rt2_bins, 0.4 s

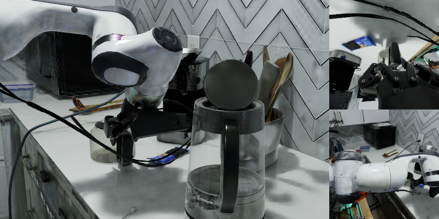R 524 -267 78, -5 61 -79, -100 -6 1, 60. Camera 175 -1151 404, 45 86 -25, 88 -47 0

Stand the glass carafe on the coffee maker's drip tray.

0 128 128 129 128 127 128 198
